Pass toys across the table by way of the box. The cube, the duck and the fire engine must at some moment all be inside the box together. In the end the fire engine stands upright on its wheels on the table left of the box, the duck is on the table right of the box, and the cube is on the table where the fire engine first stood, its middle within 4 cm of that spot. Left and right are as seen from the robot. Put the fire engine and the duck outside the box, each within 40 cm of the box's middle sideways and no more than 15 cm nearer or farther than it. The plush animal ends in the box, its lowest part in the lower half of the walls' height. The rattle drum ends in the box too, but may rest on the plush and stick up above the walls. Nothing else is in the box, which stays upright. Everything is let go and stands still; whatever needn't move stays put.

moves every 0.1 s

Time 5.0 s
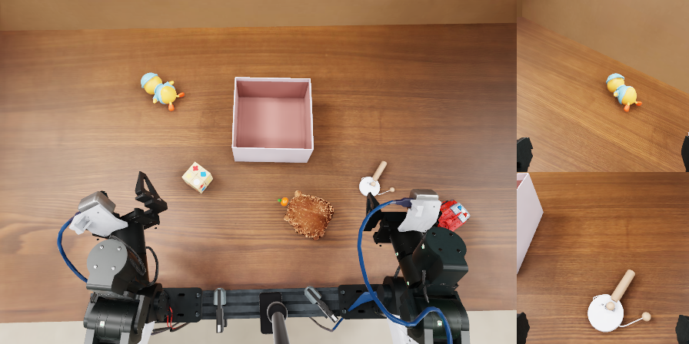C572 R571664289500545589600504498093 L434651292474519595589466531093

L500503510496499499493
L500506520492498497493
L500512529486497495500
L499507533485496494500
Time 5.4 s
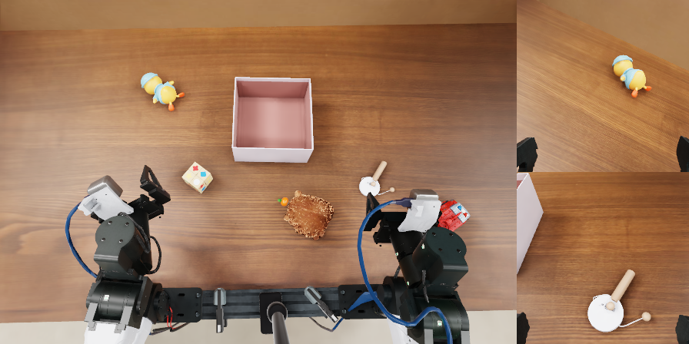C572 R571664289500545589600504498093 L435657297474530592588469535087

L499495537488495493500
L498490541490494492500
L497491543491493492500
L497491545491493492500
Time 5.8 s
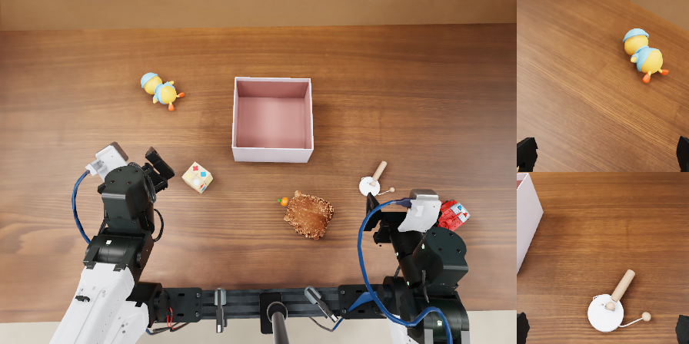C572 R571664289500545589600504498093 L435663308473551581585473545087

L498491546491493491500
L498491546491493491500
L499492547492494490500
L499494548492494490500
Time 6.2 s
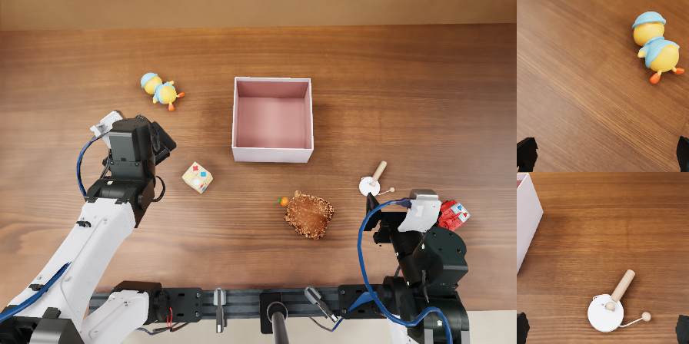C572 R571664289500545589600504498093 L435666322473570566580478556087

L500496548491494489500
L500496549491494489500
L500496550491494489500
L500497551492494489500
